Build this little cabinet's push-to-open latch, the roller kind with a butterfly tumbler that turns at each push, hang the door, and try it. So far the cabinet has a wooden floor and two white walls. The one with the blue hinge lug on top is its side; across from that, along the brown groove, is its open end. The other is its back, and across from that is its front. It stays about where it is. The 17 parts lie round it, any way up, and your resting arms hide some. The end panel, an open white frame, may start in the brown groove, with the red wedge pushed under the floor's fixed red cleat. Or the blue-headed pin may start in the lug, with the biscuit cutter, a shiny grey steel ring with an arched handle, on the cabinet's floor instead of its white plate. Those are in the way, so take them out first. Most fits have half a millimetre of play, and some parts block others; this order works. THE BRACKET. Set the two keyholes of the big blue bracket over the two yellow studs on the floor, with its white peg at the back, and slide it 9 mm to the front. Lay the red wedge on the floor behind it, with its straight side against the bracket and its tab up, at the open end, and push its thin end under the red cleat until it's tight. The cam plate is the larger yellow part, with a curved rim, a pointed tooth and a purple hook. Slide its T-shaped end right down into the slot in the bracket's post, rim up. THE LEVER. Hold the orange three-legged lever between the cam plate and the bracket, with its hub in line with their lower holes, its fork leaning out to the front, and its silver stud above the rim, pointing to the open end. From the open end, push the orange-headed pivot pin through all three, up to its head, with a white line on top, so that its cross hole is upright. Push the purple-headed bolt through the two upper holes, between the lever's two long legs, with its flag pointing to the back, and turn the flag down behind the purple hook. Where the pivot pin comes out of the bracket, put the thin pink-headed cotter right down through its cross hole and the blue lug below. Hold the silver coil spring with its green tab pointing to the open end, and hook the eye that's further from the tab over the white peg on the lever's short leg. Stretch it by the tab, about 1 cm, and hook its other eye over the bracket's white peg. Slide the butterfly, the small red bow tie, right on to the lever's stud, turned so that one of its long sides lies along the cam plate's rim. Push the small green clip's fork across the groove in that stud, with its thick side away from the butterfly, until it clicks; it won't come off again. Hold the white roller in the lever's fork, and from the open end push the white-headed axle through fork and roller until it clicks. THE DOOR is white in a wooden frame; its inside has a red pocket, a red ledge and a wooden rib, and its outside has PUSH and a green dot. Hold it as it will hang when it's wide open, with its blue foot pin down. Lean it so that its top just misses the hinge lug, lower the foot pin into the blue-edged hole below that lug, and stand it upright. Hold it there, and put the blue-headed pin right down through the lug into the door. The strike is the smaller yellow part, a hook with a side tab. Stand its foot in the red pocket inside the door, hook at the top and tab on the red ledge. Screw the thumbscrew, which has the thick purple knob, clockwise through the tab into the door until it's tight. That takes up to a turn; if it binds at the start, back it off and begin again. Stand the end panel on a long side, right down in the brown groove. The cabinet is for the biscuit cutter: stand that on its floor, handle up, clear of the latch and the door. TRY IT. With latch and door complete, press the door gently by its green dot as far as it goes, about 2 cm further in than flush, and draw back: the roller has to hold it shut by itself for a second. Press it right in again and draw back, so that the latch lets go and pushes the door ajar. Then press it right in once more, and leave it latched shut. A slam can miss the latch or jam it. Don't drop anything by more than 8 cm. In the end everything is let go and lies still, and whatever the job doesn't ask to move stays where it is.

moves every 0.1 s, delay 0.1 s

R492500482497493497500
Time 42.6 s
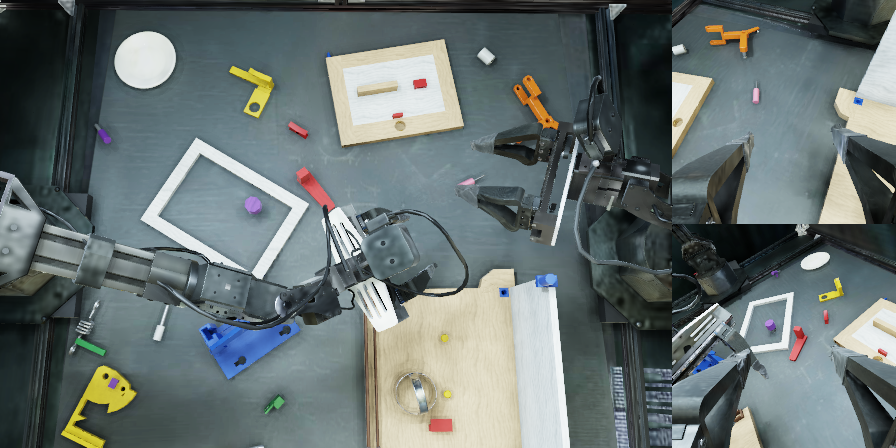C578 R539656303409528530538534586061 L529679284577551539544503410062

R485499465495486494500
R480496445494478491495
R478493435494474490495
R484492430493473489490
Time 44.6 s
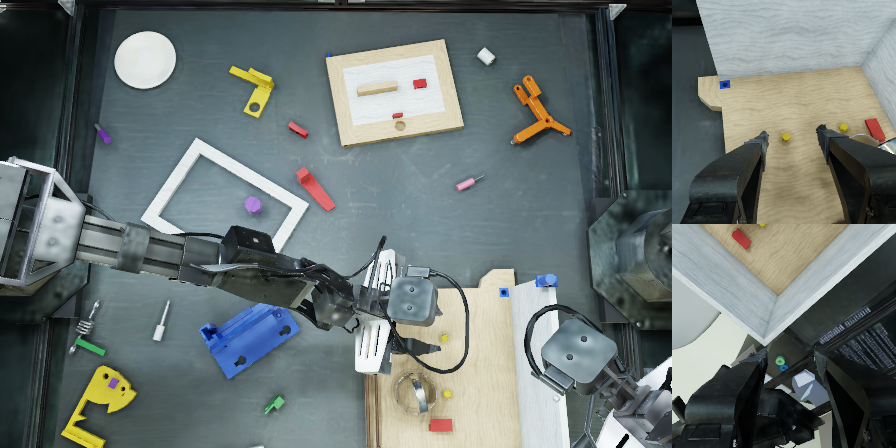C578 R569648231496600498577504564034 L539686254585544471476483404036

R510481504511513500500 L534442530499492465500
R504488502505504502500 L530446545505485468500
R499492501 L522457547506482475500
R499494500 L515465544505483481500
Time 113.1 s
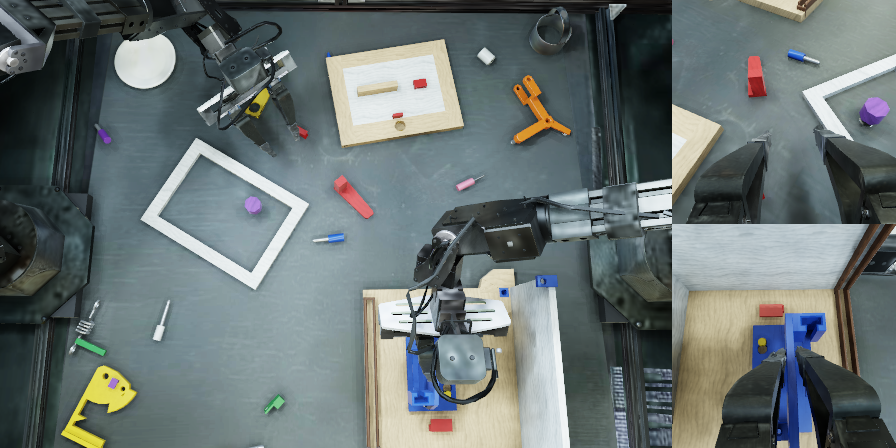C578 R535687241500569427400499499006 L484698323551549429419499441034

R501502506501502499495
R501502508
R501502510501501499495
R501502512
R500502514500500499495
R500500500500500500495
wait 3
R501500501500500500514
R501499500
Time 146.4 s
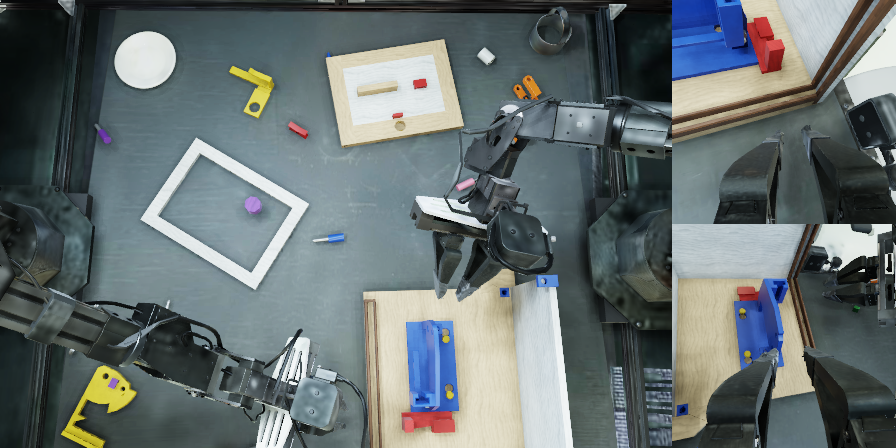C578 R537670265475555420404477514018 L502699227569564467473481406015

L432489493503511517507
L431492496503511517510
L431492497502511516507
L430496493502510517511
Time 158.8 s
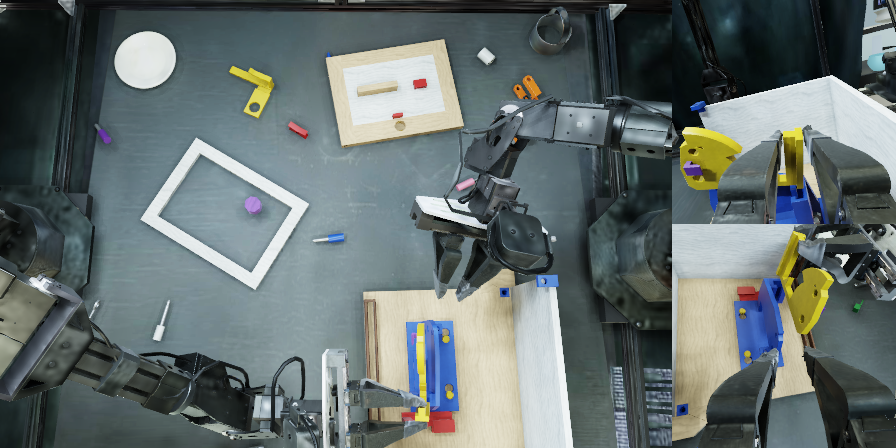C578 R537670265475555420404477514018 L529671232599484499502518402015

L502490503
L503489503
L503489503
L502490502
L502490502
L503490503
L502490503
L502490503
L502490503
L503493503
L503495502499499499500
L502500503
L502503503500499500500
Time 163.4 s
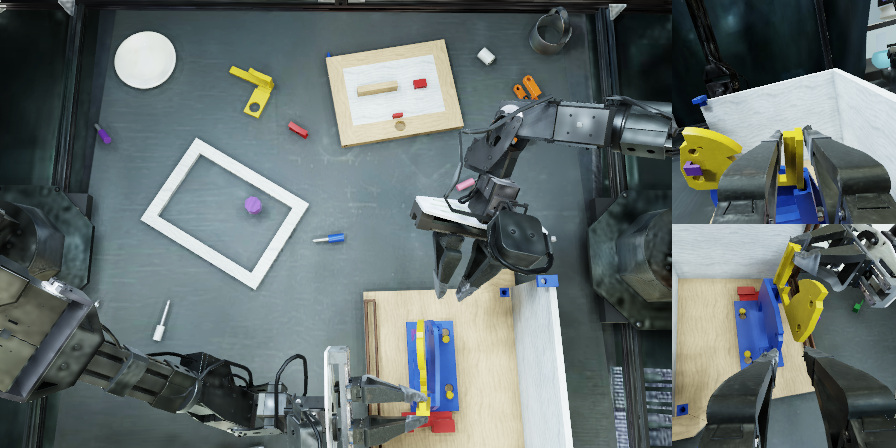C578 R537670265475555420404477514018 L529674233599484501504519402015

L500504499
L499503496
L497504495
L497504492
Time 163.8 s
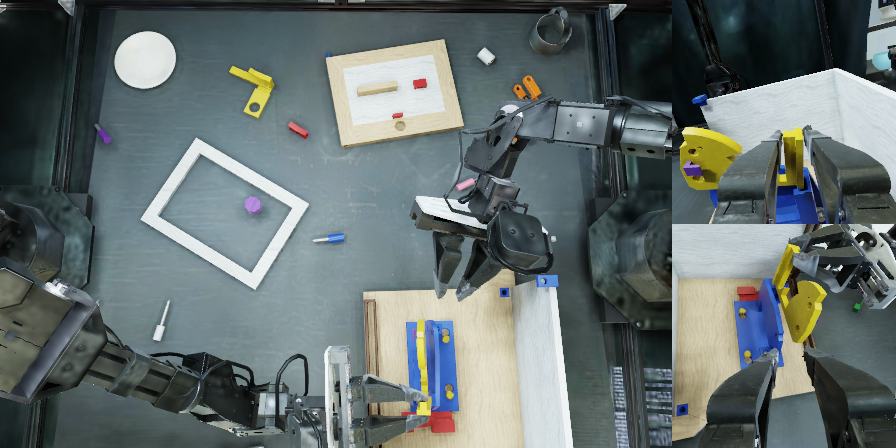C578 R537670265475555420404477514018 L530674234599483501504518402015

L496504493
L495504494
L494504494
L493505493
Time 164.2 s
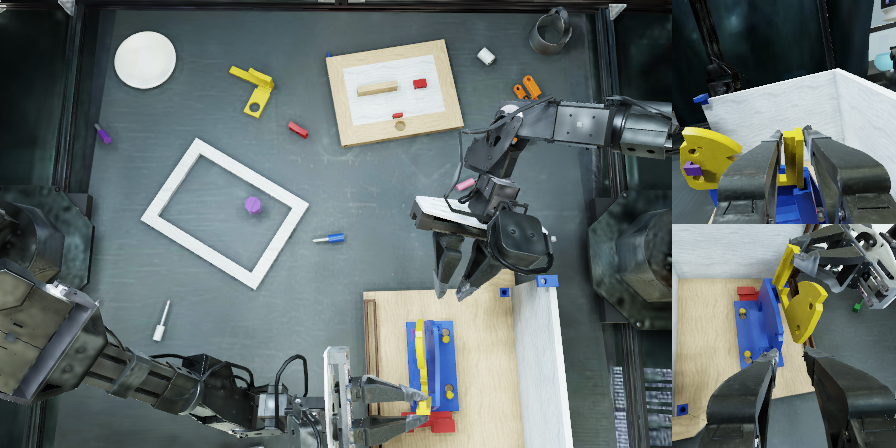C578 R537670265475555420404477514018 L529674234598483502505518402015

L495505495498501504500
L497506496496501506500
L497505496495501507500
L498505498494501507500
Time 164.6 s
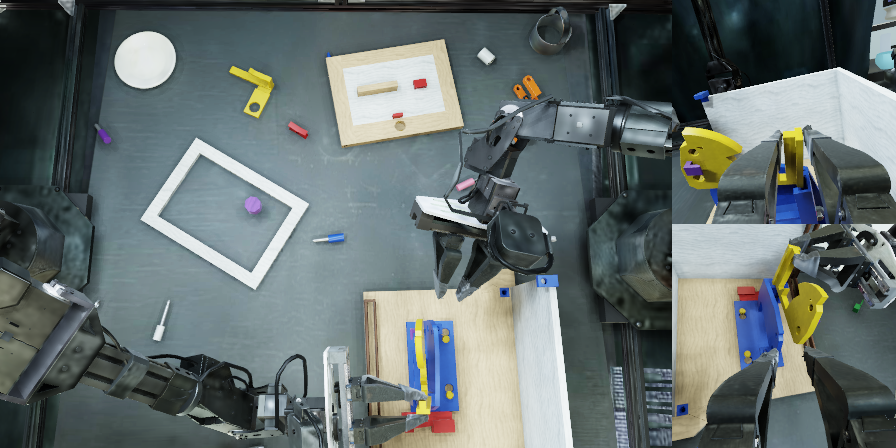C578 R537670265475555420404477514018 L530674234599485503505516401015

L498505497494502507500
L499507499493502508500
L499506499493502508500
L499507499494502508500
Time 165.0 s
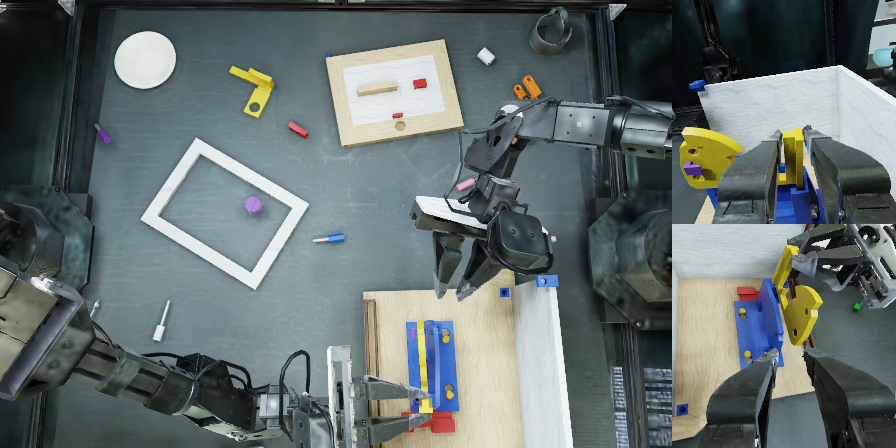C578 R537670265475555420404477514018 L530674234600491503504508400015

L499507499494501508500
L499508500494501509500
L499510499496501507500
L499512500498501504500
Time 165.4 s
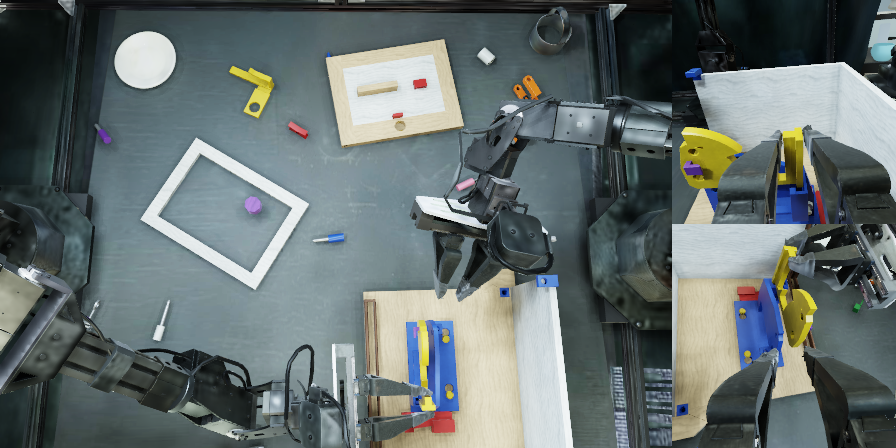C578 R537670265475555420404477514018 L531674235600499503503502400015

L499513500499501503500
L500515500499501503500
L500518500500501503500
L499521501500500503500
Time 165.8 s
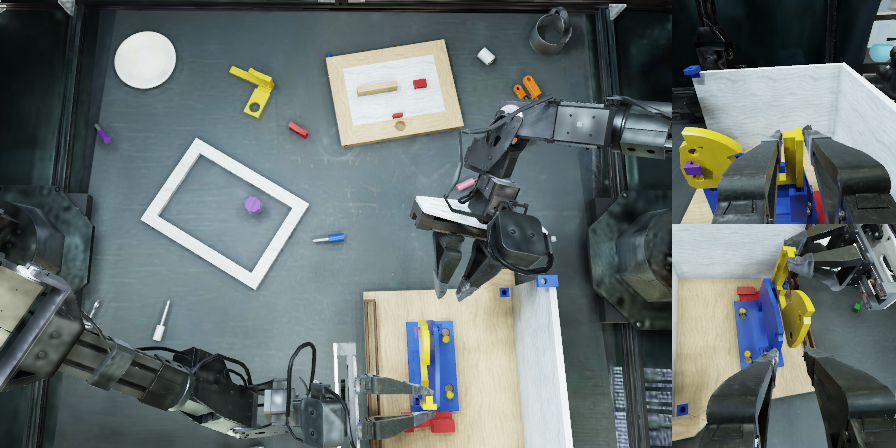C578 R537670265475555420404477514018 L531674235600498503503500400016

L499522500500500504500
L500500500500500500500
L500500500
hold
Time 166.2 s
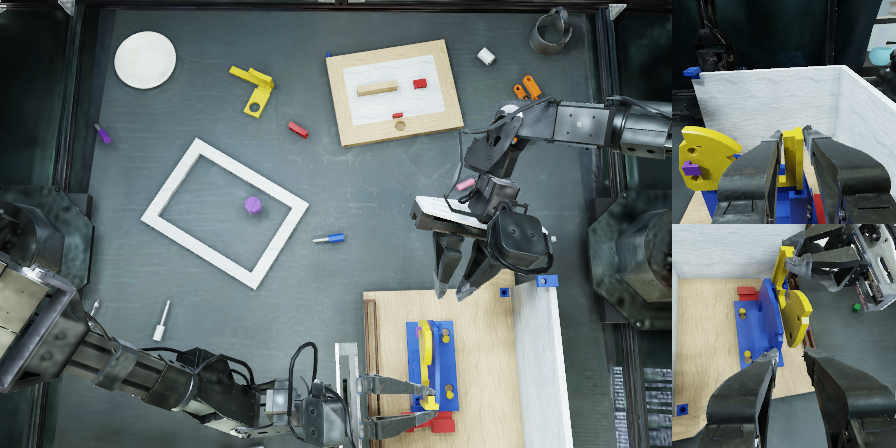C578 R537670265475555420404477514018 L532674235600497503503500400015

L500502500
L499503500
L499504501
L498505501
L498505500499500502500
L497506501500501503500
L497506500500501503500
L497507502
L497506502
L497506502
L496507503
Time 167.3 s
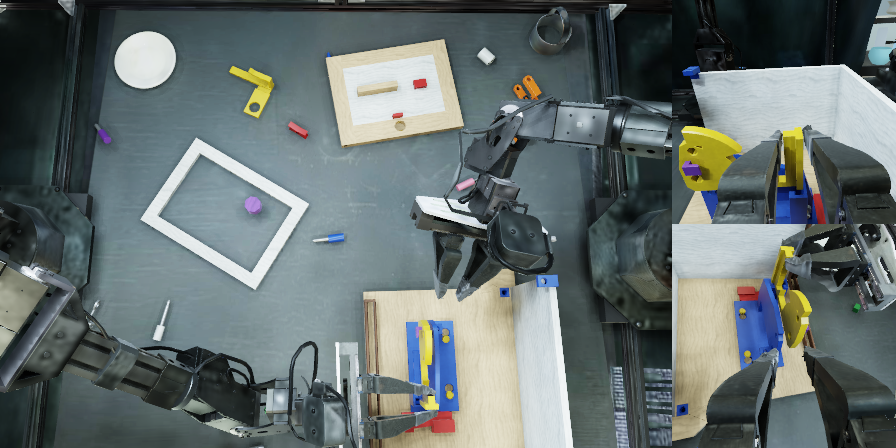C578 R537670265475555420404477514018 L532674235600497502502500400015

L497507503
L497508503
L497508505
L497507506
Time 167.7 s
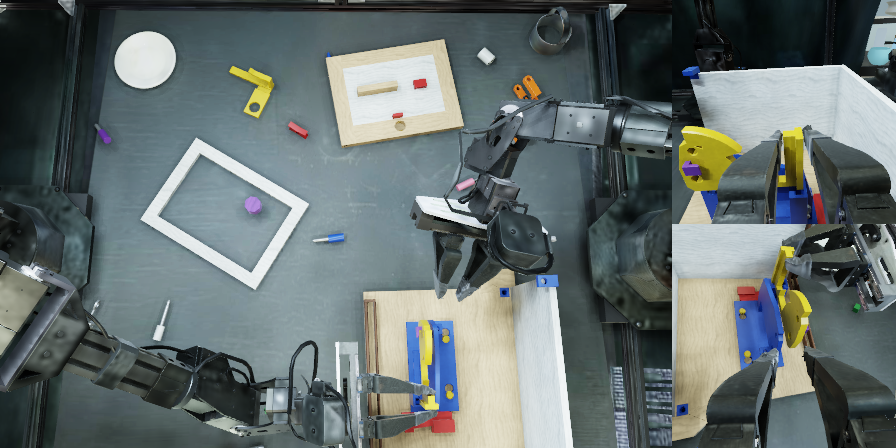C578 R537670265475555420404477514018 L532674235600497502502500400015

L497508504
L497508503
L498508502
L498508502
L498509501
L498510500
L498510500
L498510498
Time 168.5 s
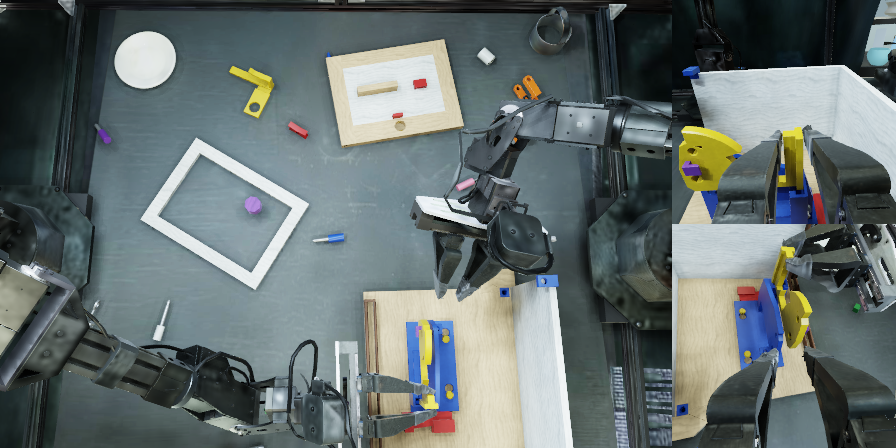C578 R537670265475555420404477514018 L532674235600497502502499400015

L498510499
L498512500
L498512500
L498513501
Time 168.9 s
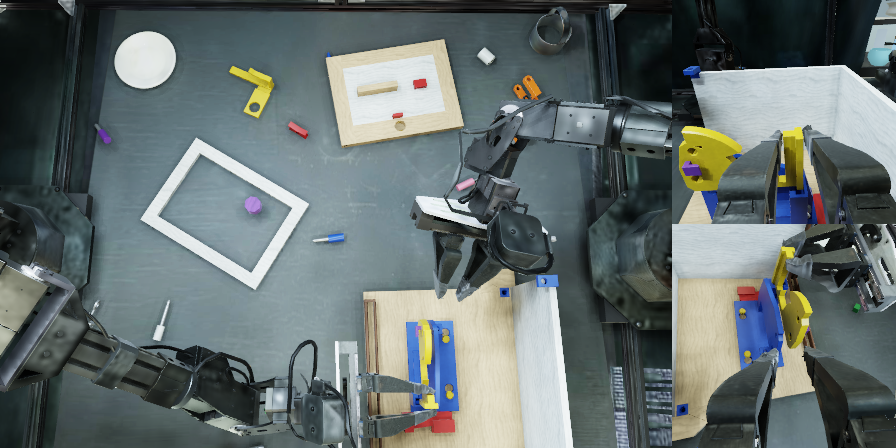C578 R537670265475555420404477514018 L532674235600497502502499400015

L498515501
L498519501500500503500
L498519501500500503500
L498522500501500504500
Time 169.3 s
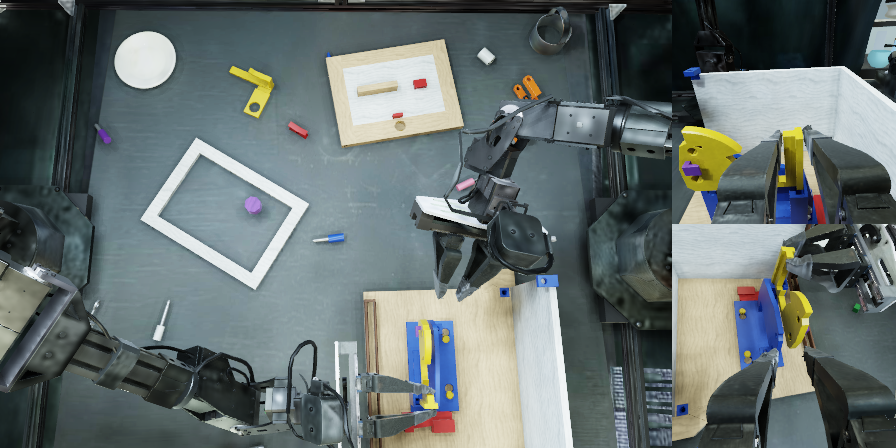C578 R537670265475555420404477514018 L532674235600495502502499400015

L500500500500500500500
L500500500
L500503500
L500503500
L500501501
L500499501
L500496501500500502500
L500495502501500503500
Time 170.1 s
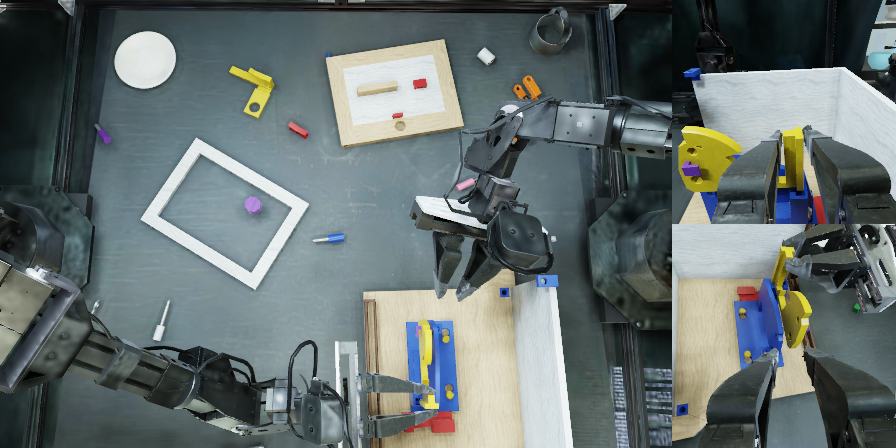C578 R537670265475555420404477514018 L532674235600495502502499400015

L498494501504500499500
L496495499507500494500
L495496498509500491500
L494501496510500491500
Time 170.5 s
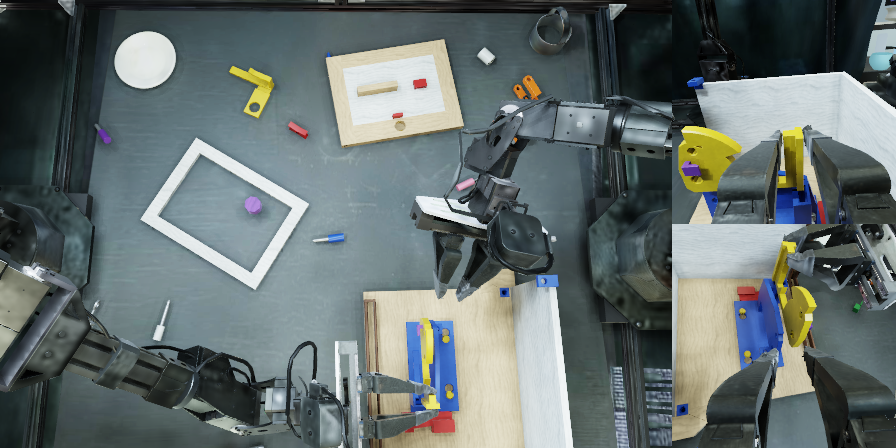C578 R537670265475555420404477514018 L532672235600492502503504400015

L492504495511501492500
L492503493511501491500
L494504494508501495500
L495504494504501498500
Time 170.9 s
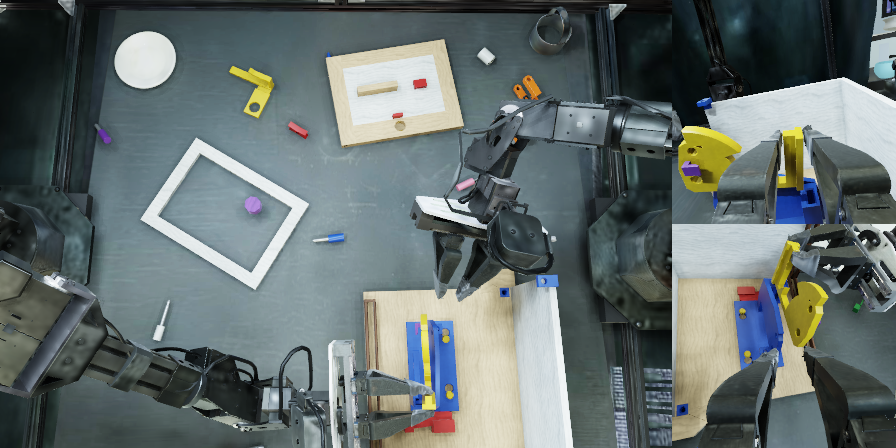C578 R537670265475555420404477514018 L531672235598480501505516401015

L496503495
L497502496
L497503496
L497503495
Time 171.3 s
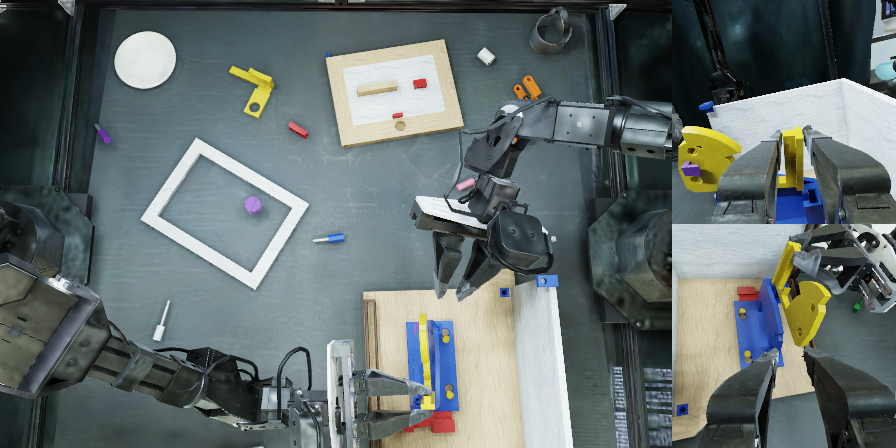C578 R537670265475555420404477514018 L530672235598479501505517401015

L497503496
L497503495
L497503495
L497503495
L497503496
L497503495
L497503497
L498503498
L498503498
L498504498
L498504498
L498503499
L498503498
L498503498
L498503498
L498503498
L498503498
L498503499
L498501499
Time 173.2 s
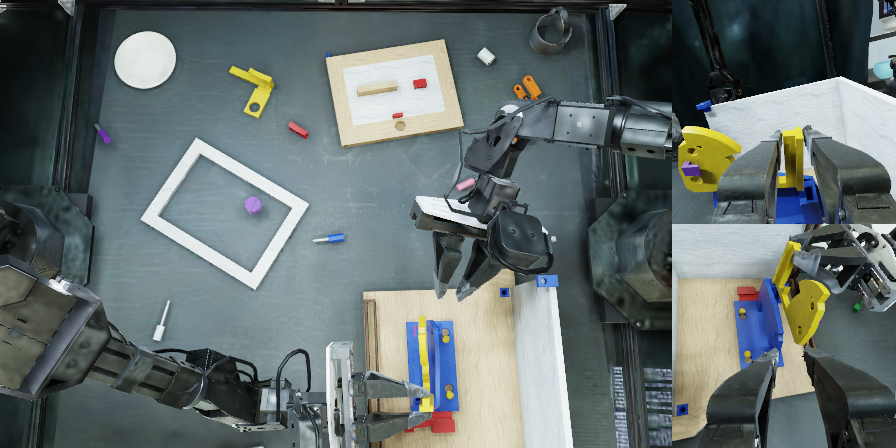C578 R537670265475555420404477514018 L530672235598479501504517402015

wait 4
L500501498
L499501499
L499502498
L499504498
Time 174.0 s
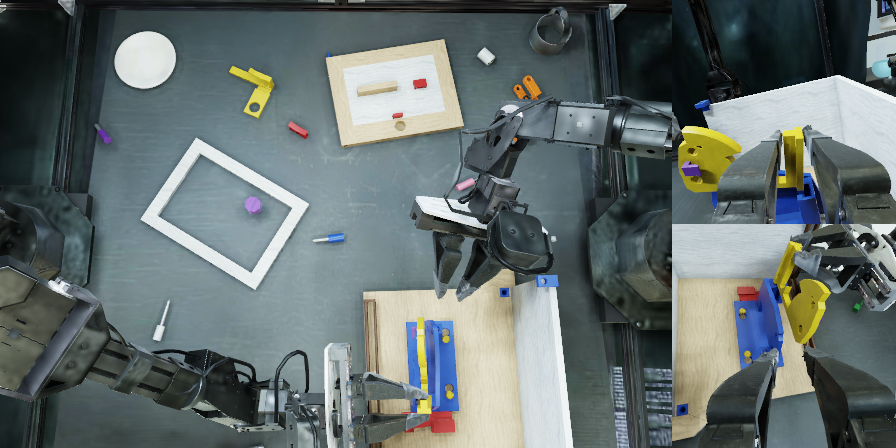C578 R537670265475555420404477514018 L529673234598479500504517402015

L499505499
L500505500
L500505500
L501504500
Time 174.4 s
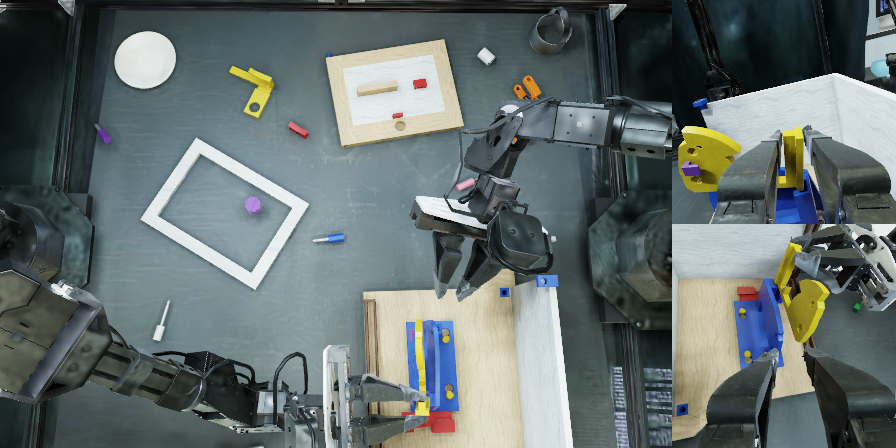C578 R537670265475555420404477514018 L529674233598479500504518402015

L501506500
L501507500
L501506499
L501507498
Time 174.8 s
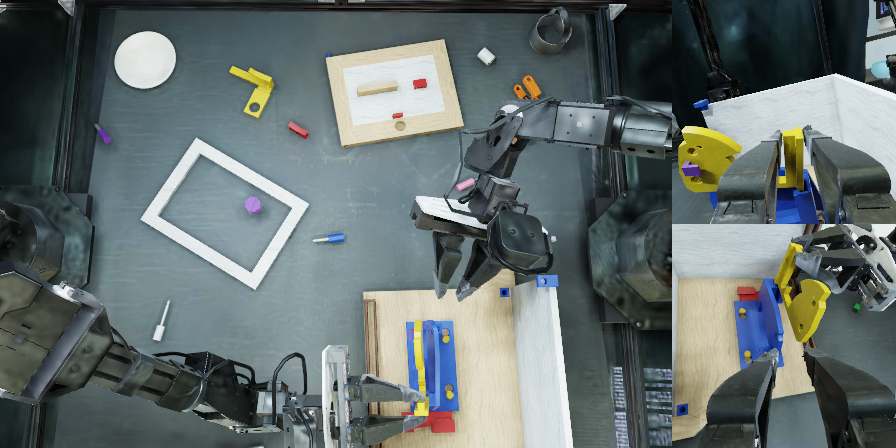C578 R537670265475555420404477514018 L529674233598478500504518402015

L500507497
L499507496
L499507496
L500506496
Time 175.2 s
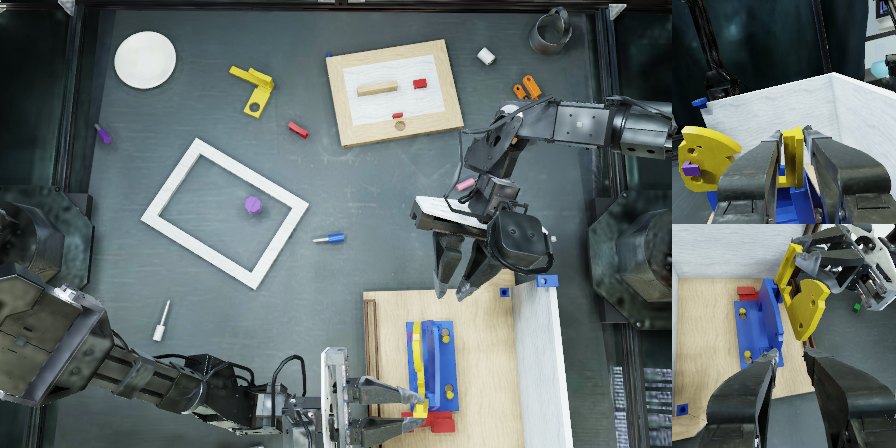C578 R537670265475555420404477514018 L529674233598478500504518402015

L499505496
L497504496
L496504495
L495504496
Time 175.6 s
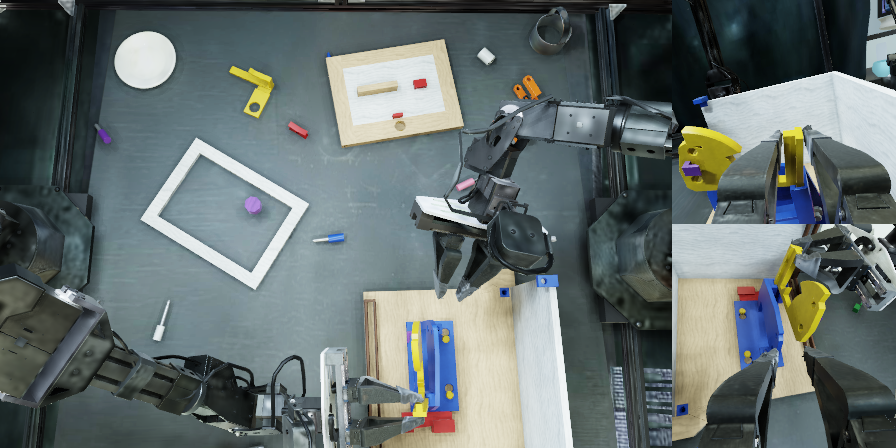C578 R537670265475555420404477514018 L528675233598479501505517402015

L494504496
L494504496
L495504495
L496503495
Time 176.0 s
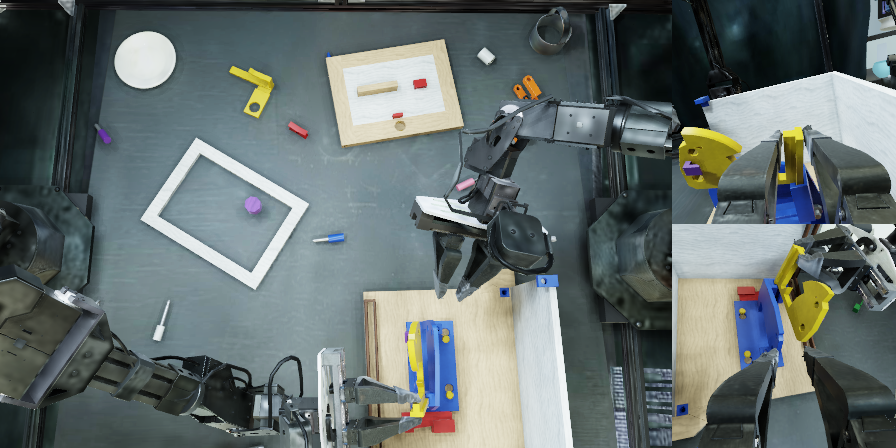C578 R537670265475555420404477514018 L528675233598478501505518402015

L497504495
L497503496
L497503496
L497503495
L497503496
L497504496
L497503496
L497503496
L497503496
L498503496
L499503497
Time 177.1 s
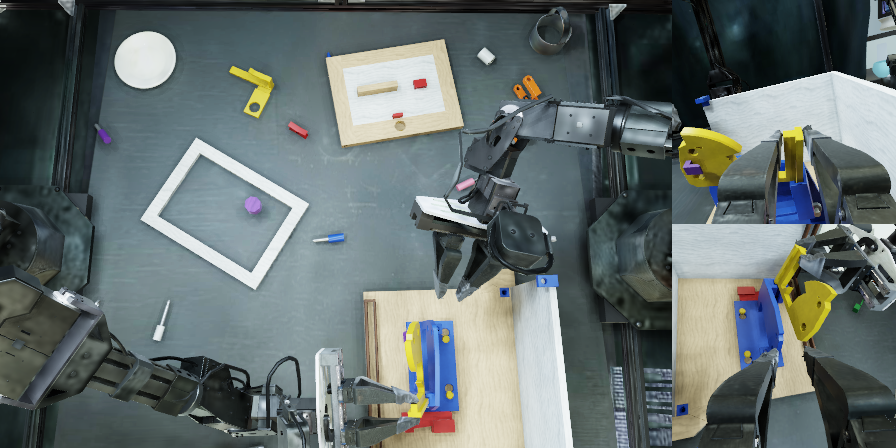C578 R537670265475555420404477514018 L527675233598478501505518402015

L499502496
L499502497
L500503497499501502490
L500503498497501505490
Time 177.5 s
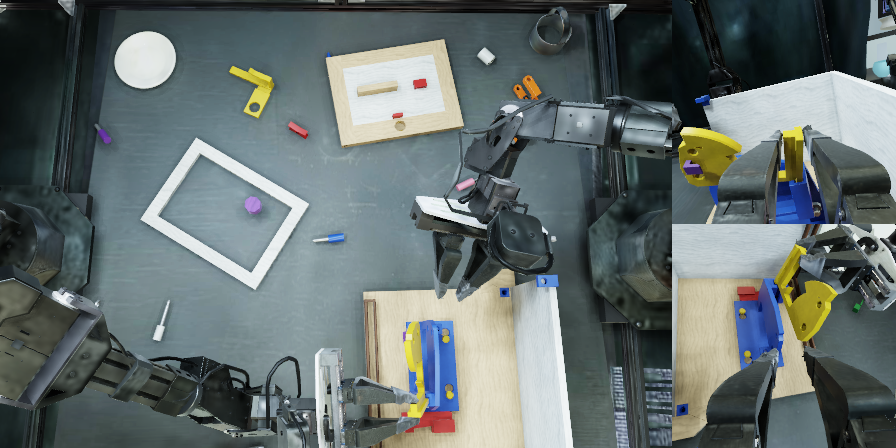C578 R537670265475555420404477514018 L527675233598478501505518402015

L500504498496501507490
L500505498496501507490
L500504498496501507490
L500505498496501507490
